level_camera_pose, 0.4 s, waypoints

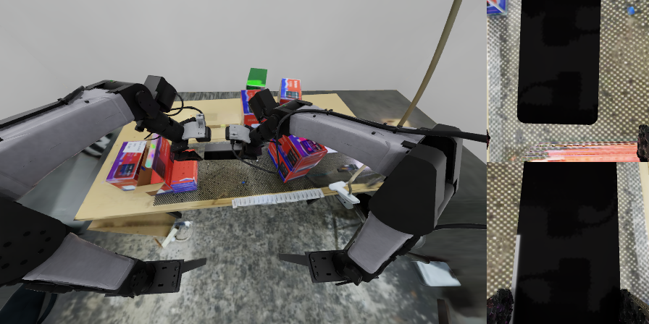R -10 417 327, -59 80 13, -5 -19 98, 69. L -149 383 311, 46 87 19, 4 19 -98, 93. Camera 546, 1 84 54, 100 -2 0
R497604332441580513495481598069 L463596328546587519504519402093

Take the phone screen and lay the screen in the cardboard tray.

R497604331441580513496481598055 L465599329546587518505518402094
